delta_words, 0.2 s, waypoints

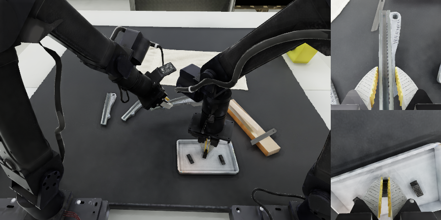R 114 491 370, 1 100 -1, 94 -1 -34, 5. L 5 435 493, 60 76 25, 39 0 -92, 22. Camera 509, 0 69 73, 100 0 0

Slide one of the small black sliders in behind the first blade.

R right 1 up 6 tipaway 0 close 5 L right 0 tipaway 0 close 22
